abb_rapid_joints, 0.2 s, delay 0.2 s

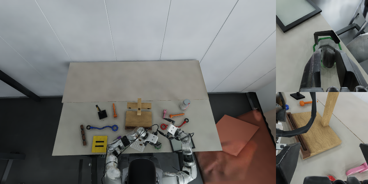R joints -19 -48 -7 -11 25 21 56, 315 -137 131, 54 76 -36, 84 -49 21, 82. L joints -58 18 -54 13 -17 21 -64, 202 -108 45, -36 -72 -59, -90 45 0, 15. Camera 78 22 1104, 44 1 -90, 3 -100 1
T_ROB_R: MoveAbsJ [-19.2,-47.8,-6.6,-11.3,25.1,21.5,55.7], vmax, fine, tool0;
T_ROB_R: g_MoveTo 81.8;
T_ROB_L: MoveAbsJ [-58.1,17.7,-53.6,13.2,-16.8,20.8,-63.9], vmax, fine, tool0;
T_ROB_L: g_MoveTo 15.4;

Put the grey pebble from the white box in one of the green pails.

T_ROB_L: MoveAbsJ [-57.4,17.9,-53.4,12.2,-17.3,21.9,-63.4], vmax, fine, tool0;
T_ROB_L: g_MoveTo 0.3;
